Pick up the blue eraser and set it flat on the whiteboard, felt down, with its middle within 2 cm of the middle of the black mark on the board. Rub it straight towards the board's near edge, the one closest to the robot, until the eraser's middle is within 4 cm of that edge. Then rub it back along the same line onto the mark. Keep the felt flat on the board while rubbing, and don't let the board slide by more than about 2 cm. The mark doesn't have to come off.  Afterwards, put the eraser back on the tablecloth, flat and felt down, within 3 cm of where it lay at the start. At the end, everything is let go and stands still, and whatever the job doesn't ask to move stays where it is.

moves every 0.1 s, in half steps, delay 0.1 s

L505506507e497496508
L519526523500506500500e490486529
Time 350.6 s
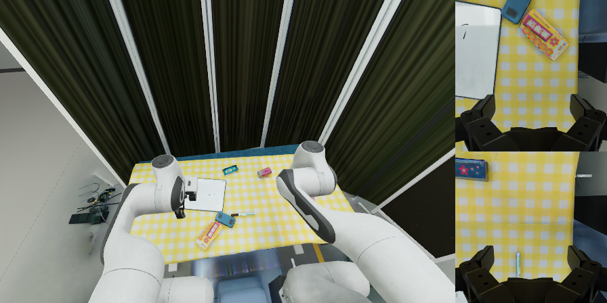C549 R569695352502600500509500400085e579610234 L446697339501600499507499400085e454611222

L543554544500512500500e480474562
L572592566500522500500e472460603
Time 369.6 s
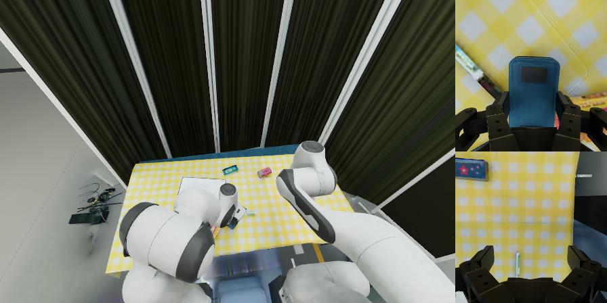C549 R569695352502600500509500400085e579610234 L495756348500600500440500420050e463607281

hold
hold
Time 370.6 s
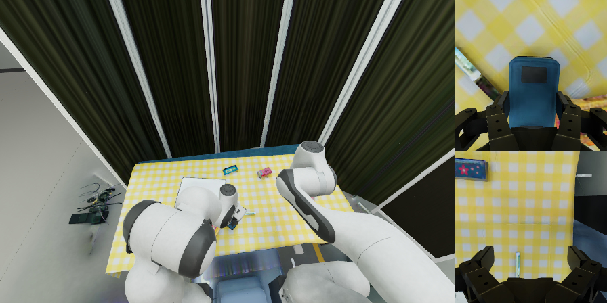C549 R569695352502600500509500400085e579610234 L495759348500600499440499420050e464608284

L501528504
L501518504
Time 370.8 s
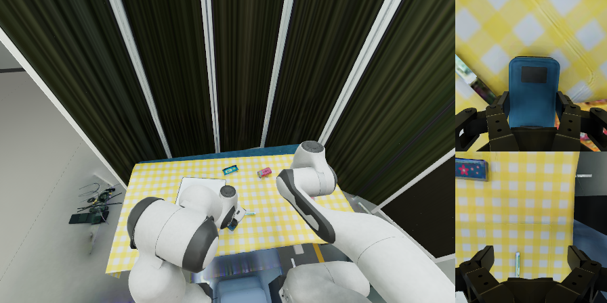C549 R569695352502600500509500400085e579610234 L495762348500600499440499420050e465609286

L501508504
L501504504
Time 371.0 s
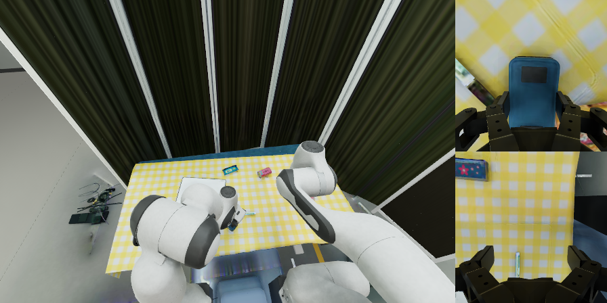C549 R569695352502600500509500400085e579610234 L495763348500600498440499420050e465609287

L501502504
L501502504502500498521
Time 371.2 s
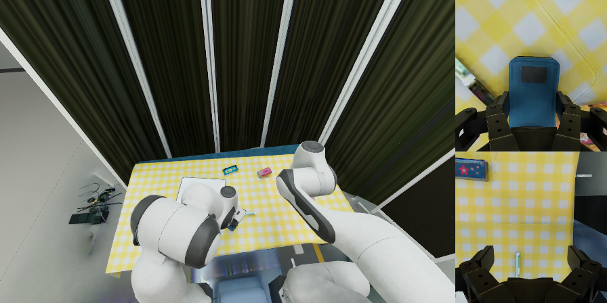C549 R569695352502600500509500400085e579610234 L495763348500600499440499420050e466610287

L502502502502500498521
L500502502502500500521
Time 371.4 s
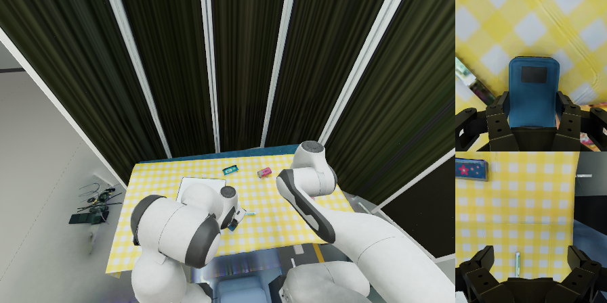C549 R569695352502600500509500400085e579610234 L495763348500600499440499420053e466610288

L500502500502500500513
hold
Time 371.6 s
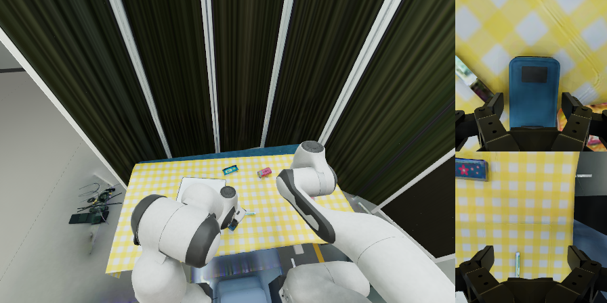C549 R569695352502600500509500400085e579610234 L496763348500600499440500420068e466610288

hold
hold
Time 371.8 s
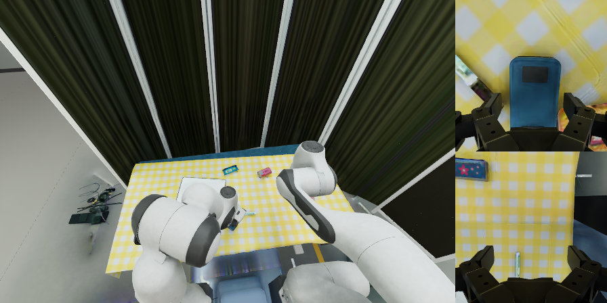C549 R569695352502600500509500400085e579610234 L496763349500600500440500420070e466610288

hold
hold
hold
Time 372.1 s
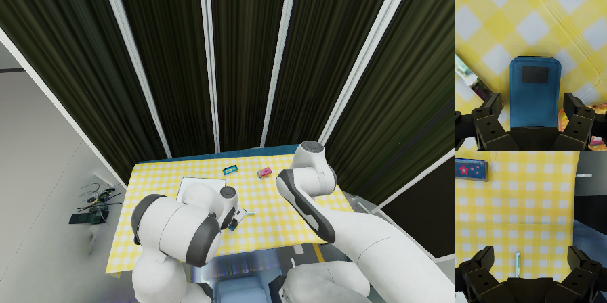C549 R569695352502600500509500400085e579610234 L496763349500600500440500420070e466610288

hold
hold
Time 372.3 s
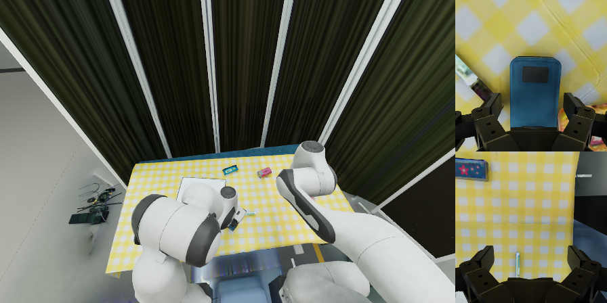C549 R569695352502600500509500400085e579610234 L496763349500600500440500420070e466610288

L498478498
L498456498
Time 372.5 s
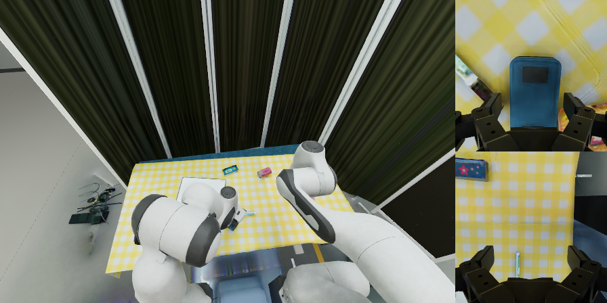C549 R569695352502600500509500400085e579610234 L496763349500600500440500420070e466610288

L498418498
L497384494
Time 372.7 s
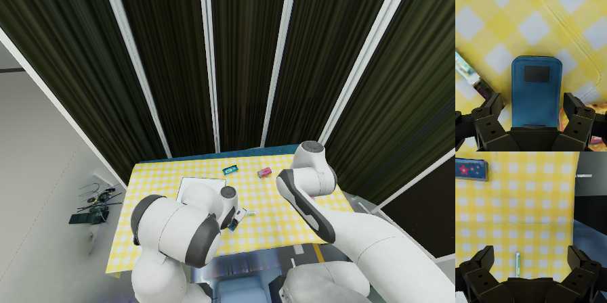C549 R569695352502600500509500400085e579610234 L496762349500600501440501420070e465609287

L495398491
L495422489
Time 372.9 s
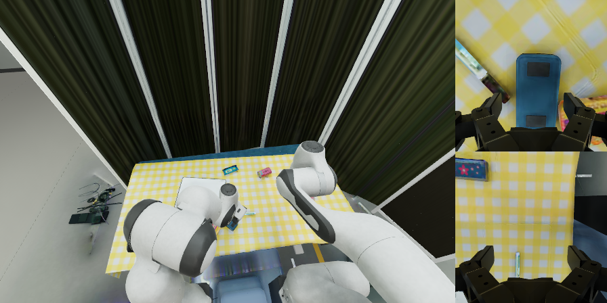C549 R569695352502600500509500400085e579610234 L496756350500600501440501420070e463607282

L494456483
L493482479
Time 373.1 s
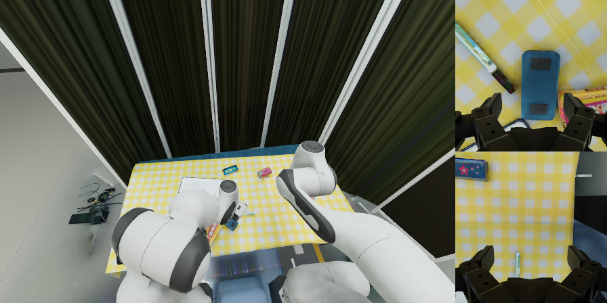C549 R569695352502600500509500400085e579610234 L496750351500600502440502420070e461605277

L495492479494500501500
L496494483494500501500
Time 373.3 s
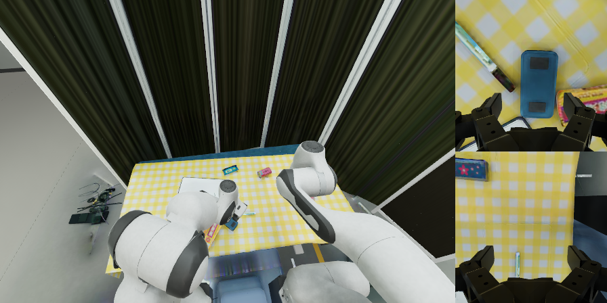C549 R569695352502600500509500400085e579610234 L496749350500600502440502420070e460605275

L497490490
L501490494
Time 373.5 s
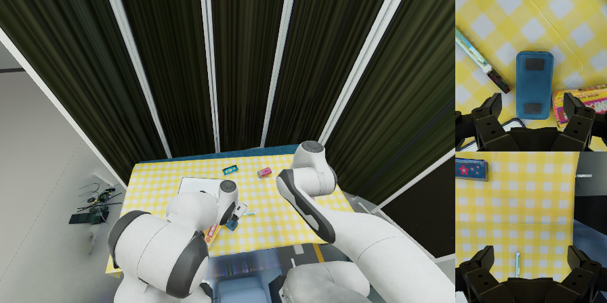C549 R569695352502600500509500400085e579610234 L495749349499600501440500420070e460605275

L502490496
L502494498
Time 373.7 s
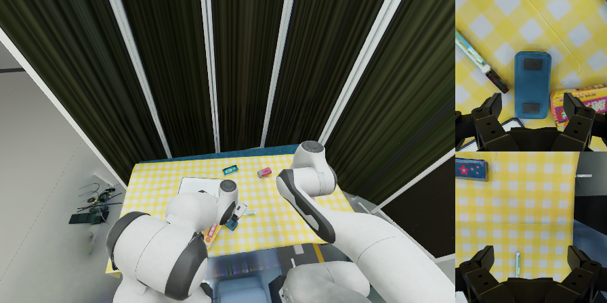C549 R569695352502600500509500400085e579610234 L495749348499600500440500420070e460605274

hold
hold
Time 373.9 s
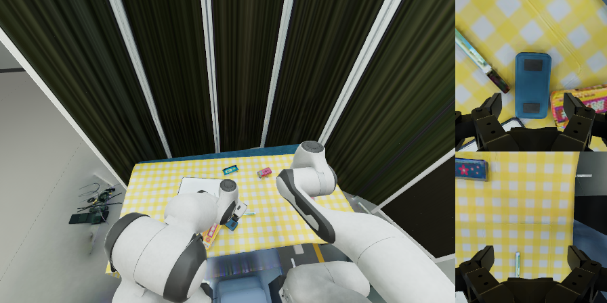C549 R569695352502600500509500400085e579610234 L496748348500600500441500420070e459605273

hold
hold
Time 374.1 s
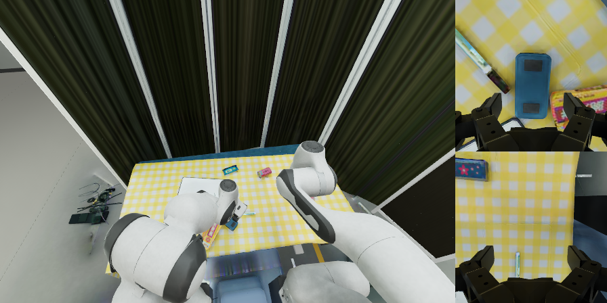C549 R569695352502600500509500400085e579610234 L496748348500600500441500419070e459605273

hold
hold
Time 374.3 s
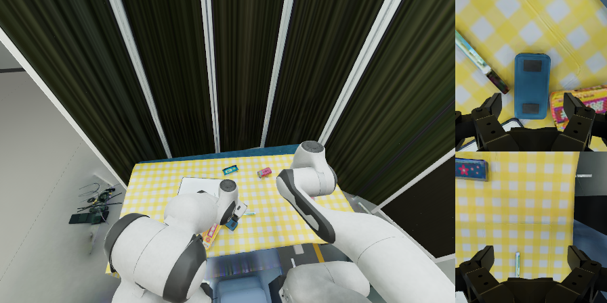C549 R569695352502600500509500400085e579610234 L496748348500600500440500420070e459605273

hold
hold
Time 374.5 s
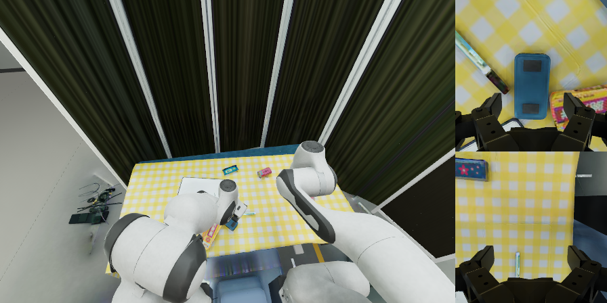C549 R569695352502600500509500400085e579610234 L496748348500600500440500420070e459605273

hold
hold
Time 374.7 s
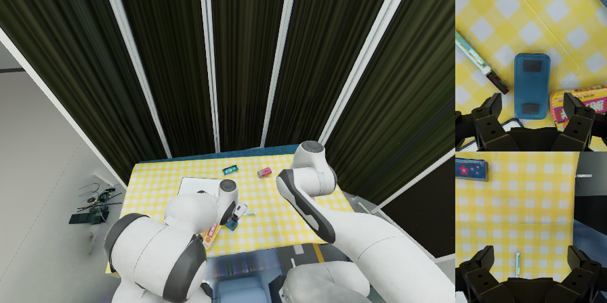C549 R569695352502600500509500400085e579610234 L495748348500600500440500420070e459605273

hold
hold
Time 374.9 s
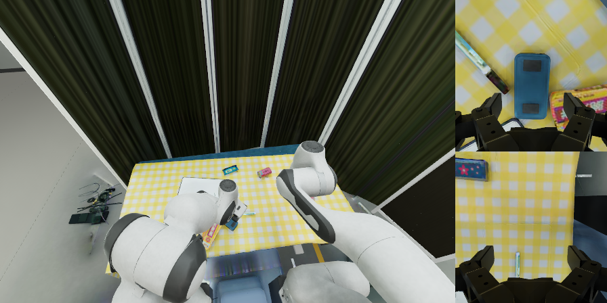C549 R569695352502600500509500400085e579610234 L495748348500600500440500420070e459605273

hold
hold
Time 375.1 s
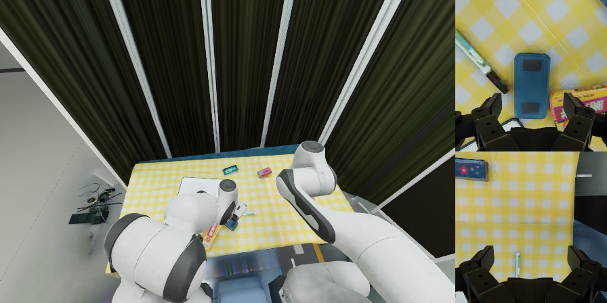C549 R569695352502600500509500400085e579610234 L495748348500600500440500420070e459605273

hold
hold
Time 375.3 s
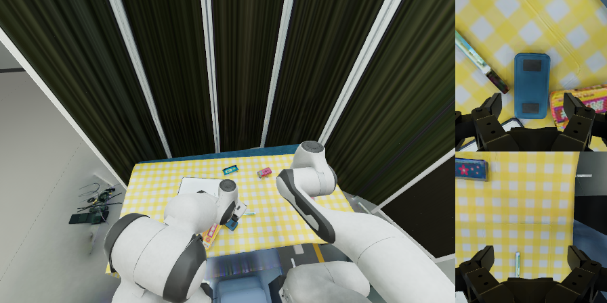C549 R569695352502600500509500400085e579610234 L495748348500600500440500420070e459605273

hold
hold
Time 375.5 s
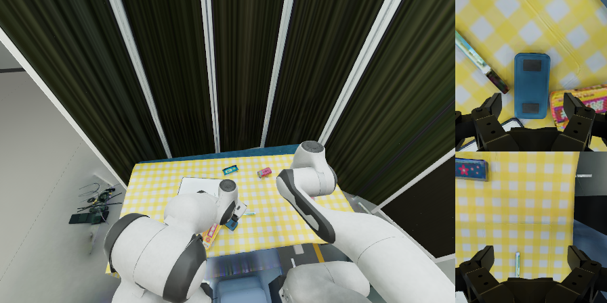C549 R569695352502600500509500400085e579610234 L495748348500600500440500420070e459605273

hold
hold
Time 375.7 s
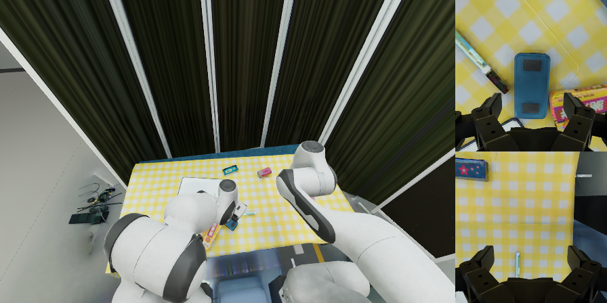C549 R569695352502600500509500400085e579610234 L495748348500600500440500420070e459605273

done
